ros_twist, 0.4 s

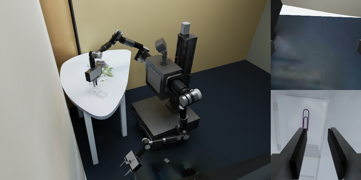R 652 -133 69, 0 0 -100, -83 -55 0, 20. L 633 399 -470, 73 -1 -68, 0 -100 2, 82. Base. Head -31 33. Camera 955 1304 1114, -34 -72 -61, -90 43 0

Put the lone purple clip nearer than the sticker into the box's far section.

right_twist: {linear: {x: -0.108, y: -0.114, z: -0.014}, angular: {x: -0.03, y: -0.01, z: 0.69}}
right_gripper: {position: 0.020}
left_twist: {linear: {x: 0.000, y: 0.000, z: 0.000}, angular: {x: 0.00, y: 0.00, z: 0.00}}
left_gripper: {position: 0.082}
cmd_vel: {linear: {x: 0.000, y: 0.000}, angular: {z: 0.002}}
head: {pan: 0.00, tilt: 0.00}
